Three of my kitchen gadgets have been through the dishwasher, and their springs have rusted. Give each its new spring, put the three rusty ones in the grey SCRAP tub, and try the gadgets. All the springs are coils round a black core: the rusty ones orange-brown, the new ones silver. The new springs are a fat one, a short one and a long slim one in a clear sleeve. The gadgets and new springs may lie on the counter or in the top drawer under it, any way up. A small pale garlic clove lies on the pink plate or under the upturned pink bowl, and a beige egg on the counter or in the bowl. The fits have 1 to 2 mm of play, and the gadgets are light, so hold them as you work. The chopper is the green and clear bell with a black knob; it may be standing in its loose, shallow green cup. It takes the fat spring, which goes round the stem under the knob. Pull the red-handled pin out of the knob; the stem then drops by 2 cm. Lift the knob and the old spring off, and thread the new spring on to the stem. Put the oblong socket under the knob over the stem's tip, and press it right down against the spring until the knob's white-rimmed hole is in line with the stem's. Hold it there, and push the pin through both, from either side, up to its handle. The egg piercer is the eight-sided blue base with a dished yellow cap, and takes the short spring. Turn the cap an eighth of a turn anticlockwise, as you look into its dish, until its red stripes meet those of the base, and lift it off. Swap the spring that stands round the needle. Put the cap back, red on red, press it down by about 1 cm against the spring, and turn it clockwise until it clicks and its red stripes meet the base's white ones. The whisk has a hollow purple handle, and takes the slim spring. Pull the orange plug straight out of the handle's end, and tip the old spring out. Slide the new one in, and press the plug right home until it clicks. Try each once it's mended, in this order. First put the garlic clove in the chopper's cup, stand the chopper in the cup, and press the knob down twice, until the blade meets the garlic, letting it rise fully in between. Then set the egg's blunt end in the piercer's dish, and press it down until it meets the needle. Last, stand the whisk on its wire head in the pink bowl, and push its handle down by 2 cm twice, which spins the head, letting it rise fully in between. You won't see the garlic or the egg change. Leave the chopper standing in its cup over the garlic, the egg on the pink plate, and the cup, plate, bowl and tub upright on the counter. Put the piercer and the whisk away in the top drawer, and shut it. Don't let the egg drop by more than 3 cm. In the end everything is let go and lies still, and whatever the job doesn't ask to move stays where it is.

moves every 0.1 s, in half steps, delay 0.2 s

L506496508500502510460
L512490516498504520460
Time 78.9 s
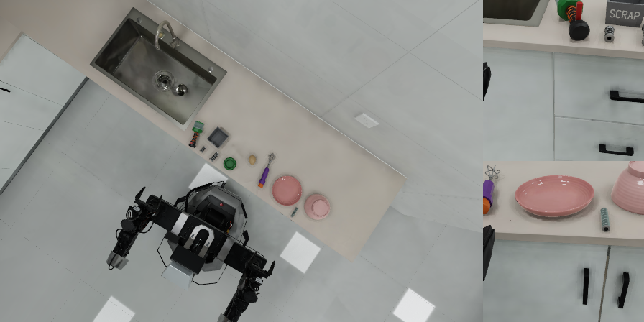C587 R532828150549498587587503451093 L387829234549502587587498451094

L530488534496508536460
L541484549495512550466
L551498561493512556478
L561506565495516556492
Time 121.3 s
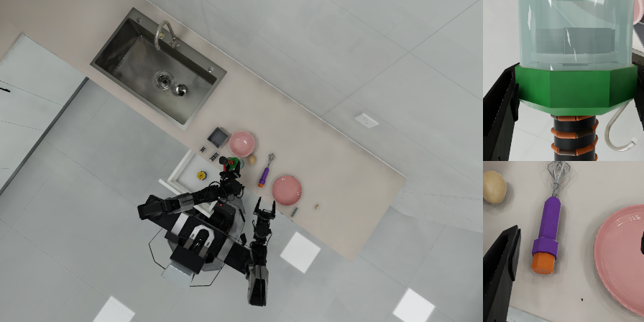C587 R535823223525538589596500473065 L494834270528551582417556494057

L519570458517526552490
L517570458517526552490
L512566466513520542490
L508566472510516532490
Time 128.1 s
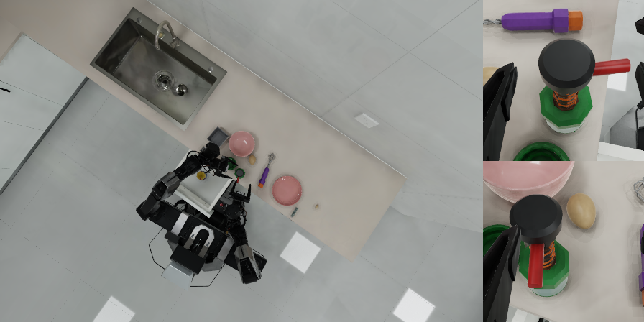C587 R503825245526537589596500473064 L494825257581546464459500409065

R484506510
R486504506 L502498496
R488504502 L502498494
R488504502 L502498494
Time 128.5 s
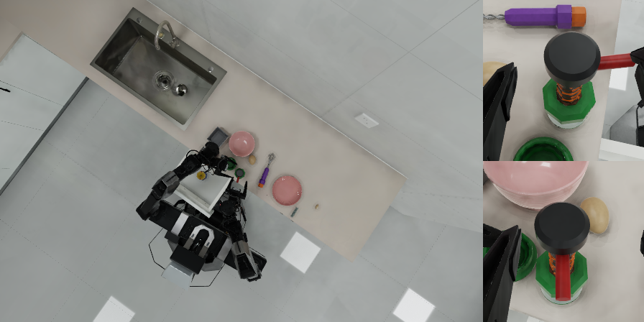C587 R500825248527537589596499471064 L493825258581547465460500408065

R488504502 L502498494
R488506502 L504498494
R488504502 L504500494
R488504502 L502500494
R488504502 L502498494
R488504502 L504498494
R488504502 L504498494
R488504502 L502498494
R488504502 L502498494
R490502502 L504498494
R490502502 L504496492
R492500500 L504496492
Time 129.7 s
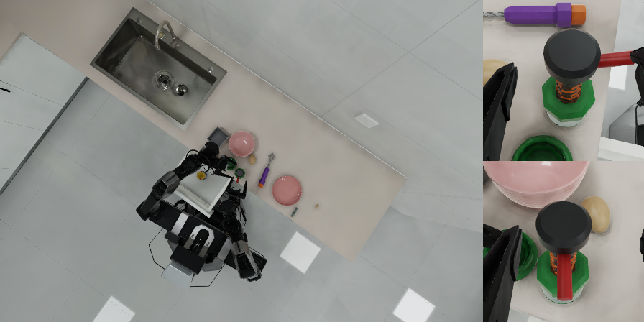C587 R500826248527538589596499471063 L493826259581547465461499408065

R492500500 L506496492
R492498500 L506496492
R492498500 L506494492
R492498500 L506494492
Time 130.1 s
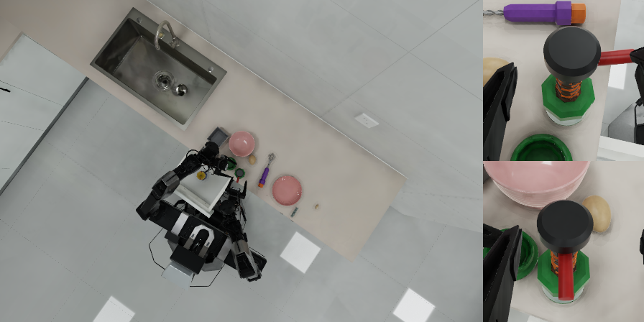C587 R500826248527538589596499471063 L493826259581547465461499408065

R494498500 L506496492
R492498500 L506496492
R494498500 L506494492
R494498500 L506496492
R494498500 L506494492
R494498500 L494490502
R494498500 L482486512
R498506506 L476484522
R508512510 L472484528
R524526522 L480492520
R530532530498506498500 L490498512
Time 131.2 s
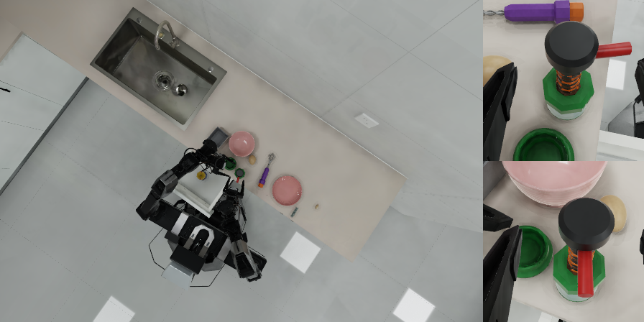C587 R496827249522538590597500476063 L490824260581546463459499409065

R532528522498506496500 L498500504
R536524518498508496500
R534520518500508498500
R536516518500510498500
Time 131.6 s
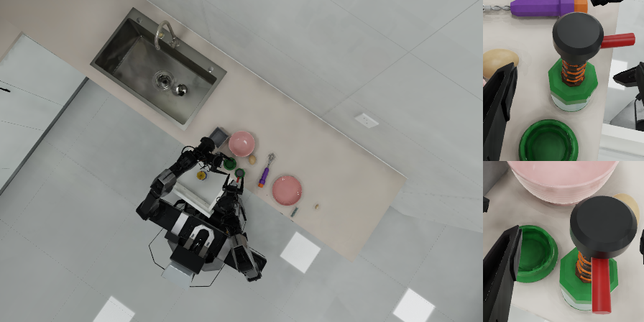C587 R495832253521539590597500477063 L488823262581546464460500408065

R536516512498510498500
R534520508496508496500
R532522508496508496500
R532522506496508498500
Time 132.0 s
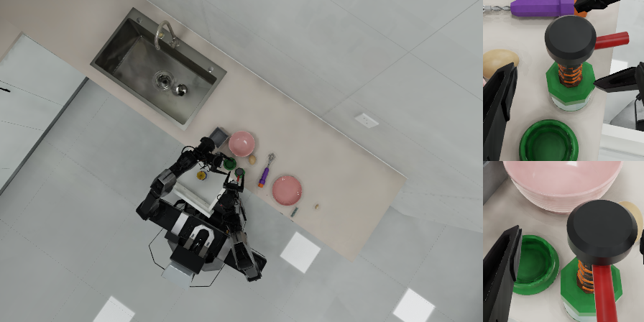C587 R496833256521537591597501477063 L488823262581546464460500408065

R530514504498508498500
R530504502500508498500
R528500502500508498500
R528496500500508498500
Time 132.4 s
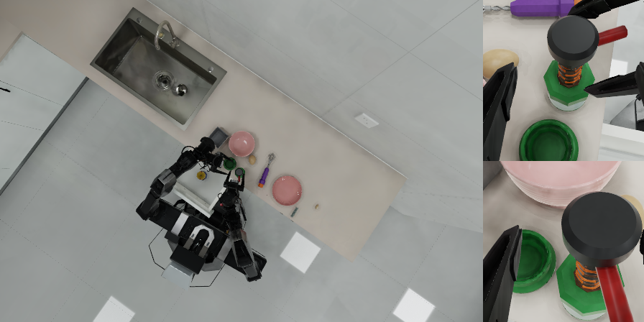C587 R496836257521538590597500477063 L488823262581546464460500409065

R528498500500508498460
R528496500500508498460
R528498500500508498460
R528496500500508498460
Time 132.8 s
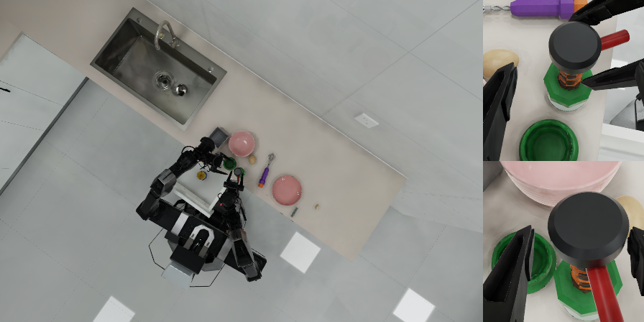C587 R496836258521538590597500477046 L488823262581546464460500409065

R528498500500508498460
R528498500500508498460
R528492500500508498490
R528488500500508498490
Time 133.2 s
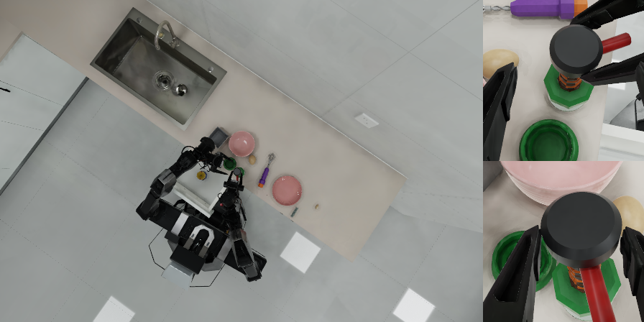C587 R496836258521538590597500477042 L488823262581546464460500409065

R528488500500508498490
R528492500500508498490
R528492500500508498490
R528492500502508498490
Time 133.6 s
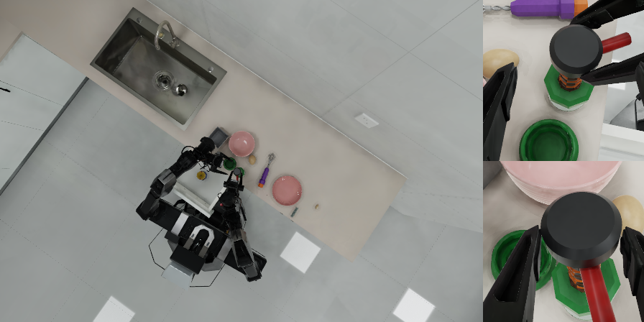C587 R496836258521539590597500477042 L488823262581546464460500408065

R528492500502508498490
R528494500502508498490
R528492500502508498490
R530492500502508498490
R530492500500508498490
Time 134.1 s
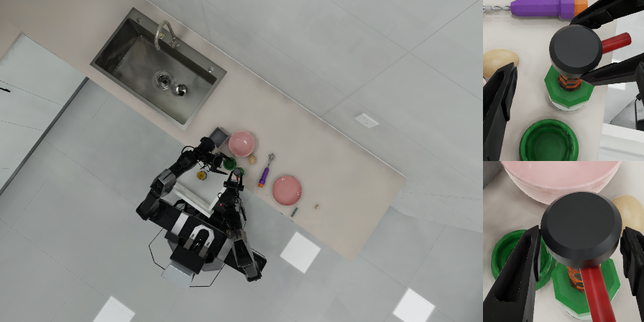C587 R496836258521539589597500477042 L488823262581546464460500408065

R530492500500508498490
R530492500502508498490
R530492500502508498490
R530492500502508498490
R530492500502500498490
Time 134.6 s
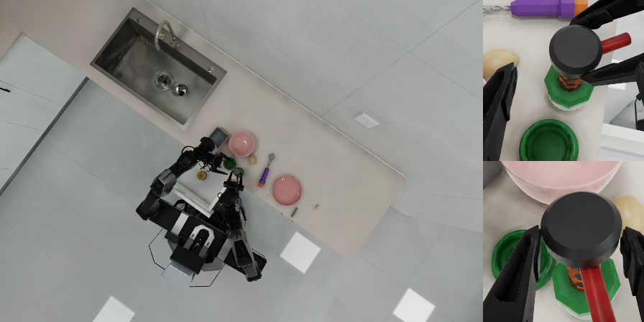C587 R496836258521539589597500477042 L488823262581546464460500408065

R530492498502492498490
R532494496502478500490
R534494496502466500490
R540494494500462498490
R542494495500462498490
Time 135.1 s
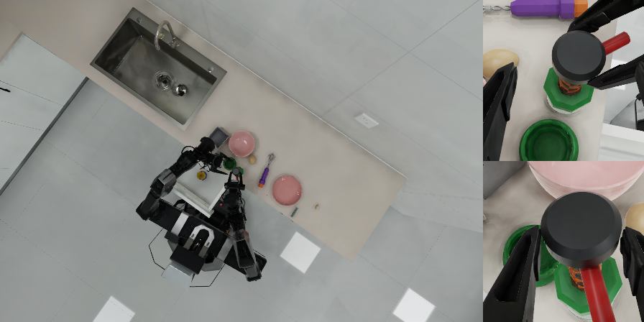C587 R495836258504539592600500496042 L488823262581546464460500408065

R542494497502462500490
R542494497502462500490
R542496499502464498490
R542496503502464498490
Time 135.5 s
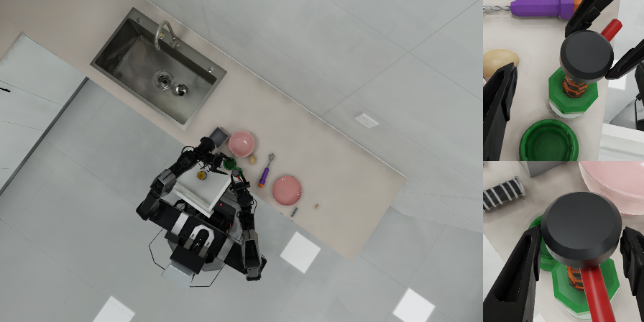C587 R494836256470539587594501533042 L488823262581546464460500408065

R540496504502462498490
R540498504502462500490
R540500508500474500490
R540502510500486498490
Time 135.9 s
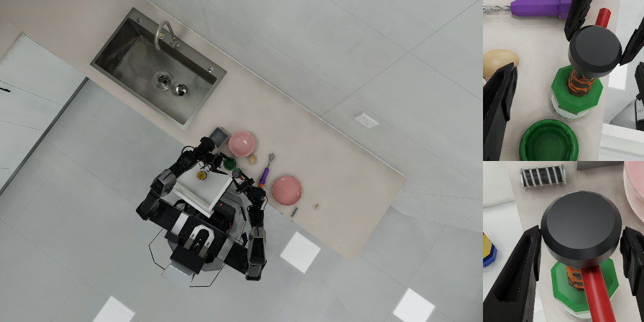C587 R495836254440538571577501564042 L488823262581546464460500408065

R534504508
R532506508500506496490
R530504506500508496521
R530500506500508498521
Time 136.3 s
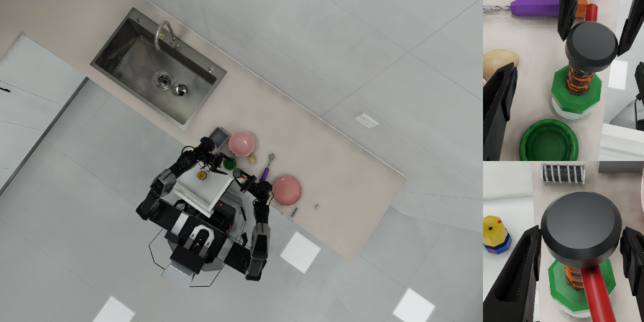C587 R496836255430537562567501575042 L488823262581546464460500408065

R530500506500508498518
R528502506500508498500
R528502506500508498500
R528502504500508498500
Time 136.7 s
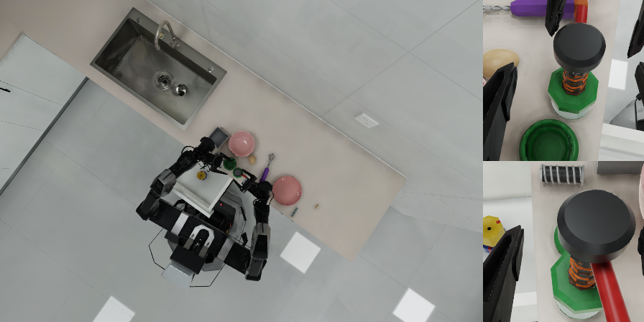C587 R496836255430537562566500575061 L488823262581546464460500408065

R528502504500508496500
R534498498500508496500
R542494491500508498500
R556488477500510500470 L512506490
R568482467502510500470 L522514480
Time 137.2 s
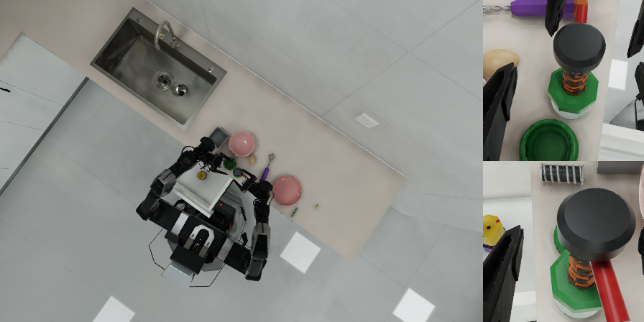C587 R497836254430536561566500575062 L488823262581546464460500408065

R574480461506510504483 L530518470
R575482459510510510500 L532520466
R564490467510510508500 L522510478
R552496477506510506500 L510504488
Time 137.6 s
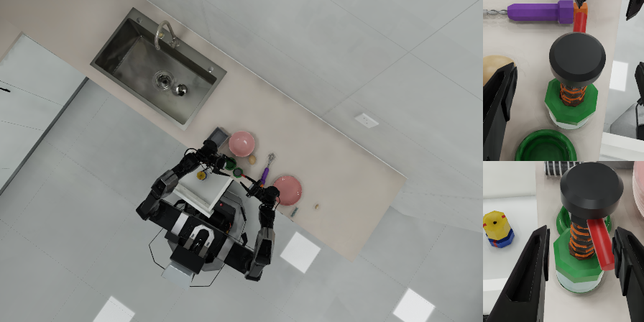C587 R504833247428531562566500575033 L492826260581546465460500408065

R536500490502510502500 L504500498
R530502498500510498500 L502500500
R524502500498508498500
R524502502498508498500
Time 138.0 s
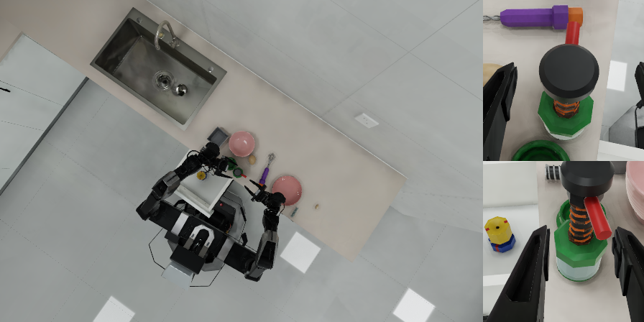C587 R509831243427525564566500575033 L494826257581546464459500409065

R526500502500510498500
R526500502500510498500
R524502502498508498500
R524502502498508498500
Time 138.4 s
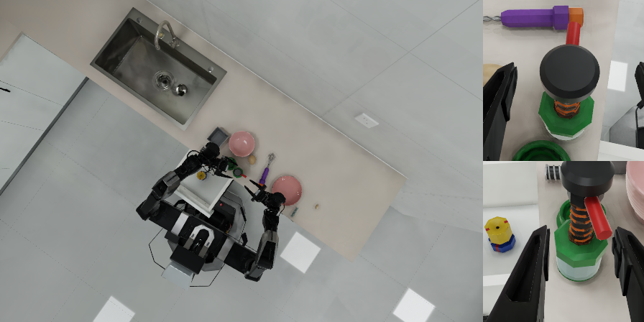C587 R509831243427525564566500575033 L494826257581546464459500409065

R526502502500510498500
R526502502500510498500
R524502502498508498500
R524502502498508498500
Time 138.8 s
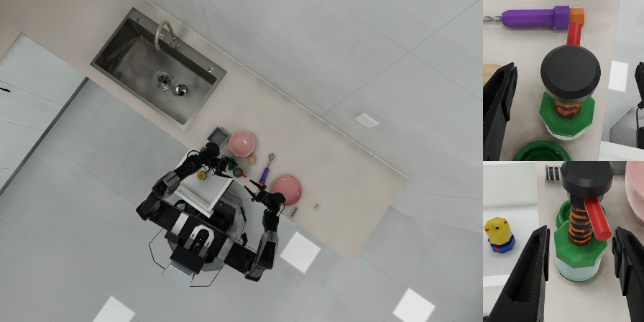C587 R509831243427525564566500575033 L494826258581546464460500409065

R526502502498508498500
R526502502500508498500
R526500502500510496500
R526502502500510496500
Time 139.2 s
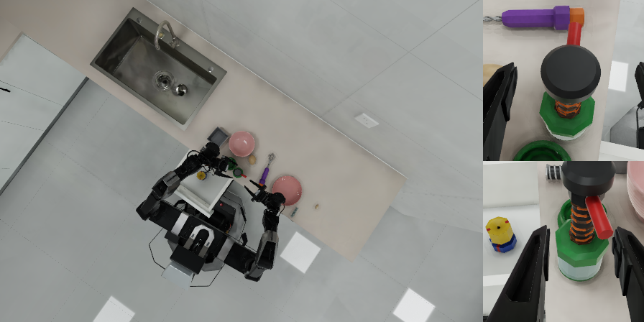C587 R509831243427525564566501575033 L494826258581546464460500409065

R524502502498508498500
R524502502498508498500
R524502504500508498500
R528502514500498496500
R532504524498486496500
R540508532496482496500
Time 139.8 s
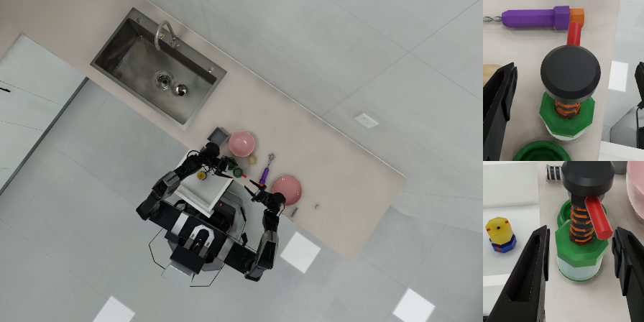C587 R508831243426525563565500576033 L494826258581546464460500409065

R542512535496482498500
R536512524496494498500
R532512514496506498500
R518506502496506498500
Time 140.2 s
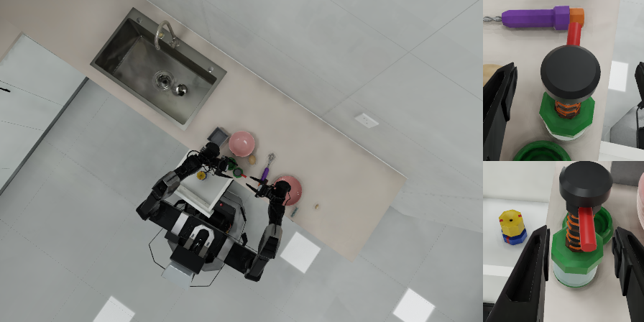C587 R510831248417526549550498586033 L494826258581546464460500409065

R508498500500502500500
R510498500
R514502502
R518502502498506496500
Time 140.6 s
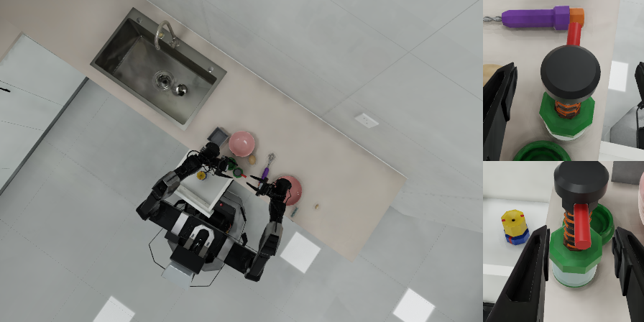C587 R510831248416525548549500587033 L494826258581546464460500409065

R518502502498506496500
R518502502498506496500
R518504502498506496500
R518504502500506496500
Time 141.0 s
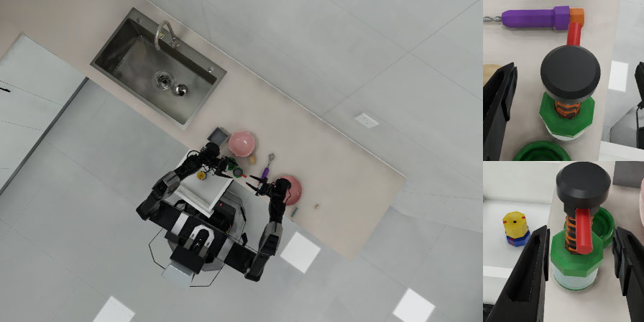C587 R510831248415525547549500587033 L494826258581546464460500409065

R518504502500506496500
R518506502498506496500
R518506502498506496500
R518506502498508498500
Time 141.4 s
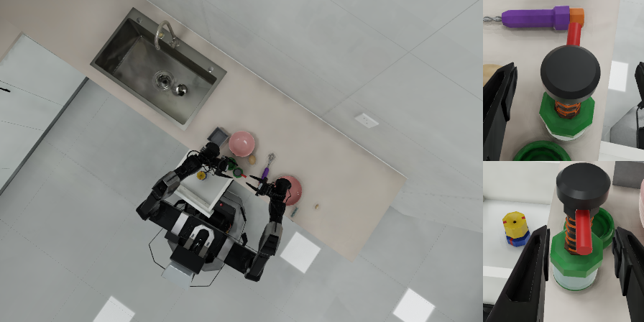C587 R510830248415525547549500587033 L494826258581546464460500409065

R518504502498508498500
R518506500498506496500
R518504500498506496500
R520502502498506496500
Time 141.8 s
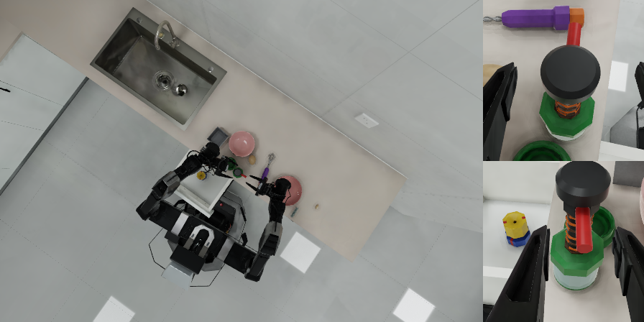C587 R510831248415524547549500587033 L494826258581546464460500409065

R520502502498506496500
R520502502500506496500
R518504502500506496500
R520506502498508496500
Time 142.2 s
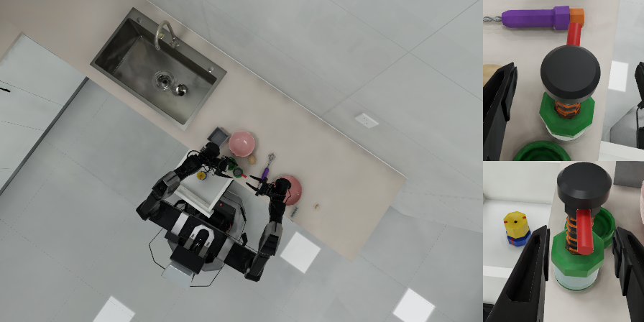C587 R509831248415525547548500587033 L494826258581546464460500409065

R520504502498508496500 L504508498
R518504502498506496500 L510518496500498498500
R518506502498506496500 L514528494
R520504502500506496500 L512532492500498502500
